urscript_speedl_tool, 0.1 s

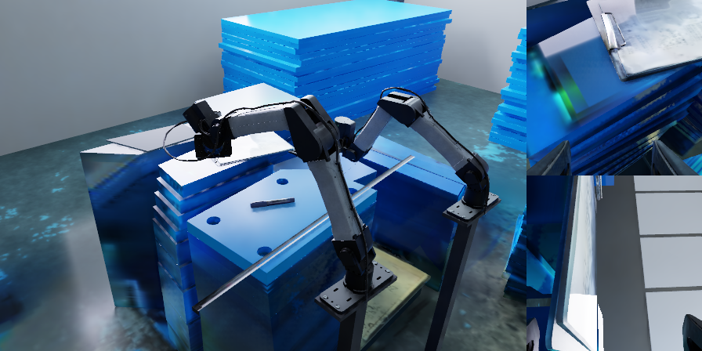R 109 687 1464, -99 -4 13, 3 -100 -1, 87. L -149 583 1180, -12 57 81, 99 -1 15, 49. Camera 1401, 0 49 87, 100 0 0

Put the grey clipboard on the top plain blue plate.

speedl(in_tool([0.008, -0.009, 0.024, 0.04, -0.10, 0.00]), a=5) # right
rq_move(30) # right
speedl(in_tool([0.000, 0.000, 0.000, 0.00, 0.00, 0.00]), a=5) # left
rq_move(127) # left
